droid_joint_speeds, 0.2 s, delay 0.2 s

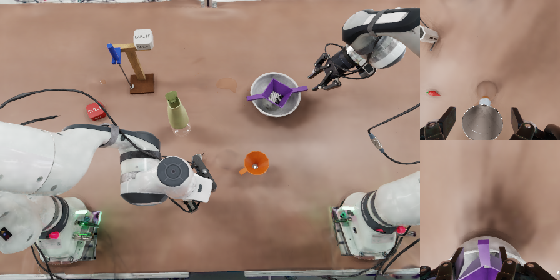R joints 5 10 0 -135 43 134 50, 475 -389 119, -9 49 -87, -98 -18 0, 47. L joints -46 3 -37 -149 4 152 -26, 56 97 102, 0 0 -100, -86 -51 0, 72. Camera -82 9 1055, 33 0 -94, -1 -100 -1

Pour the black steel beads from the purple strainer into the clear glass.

[0.00, 0.00, 0.00, 0.00, 0.00, 0.00, 0.00, 0.44, -0.08, -0.32, 0.09, 0.05, -0.26, -0.30, 0.32, 0.16]
